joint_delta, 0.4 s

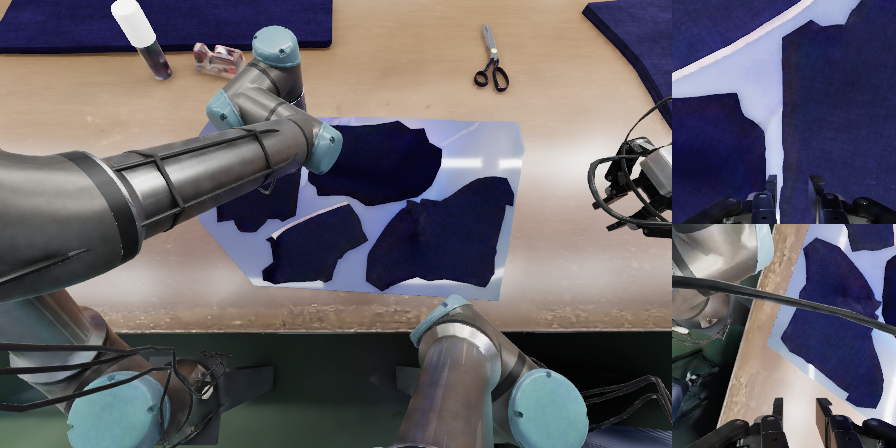R joints 44 -124 112 -77 -90 27, 263 -394 335, 0 0 -100, 96 28 0, 30. L joints 56 -67 104 -127 -90 -30, 551 93 57, 0 0 -100, 9 100 0, 30. Camera 77 -2 756, 38 0 -93, -1 -100 0

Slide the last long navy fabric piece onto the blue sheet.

R500500500500500500499 L578351518630500578499
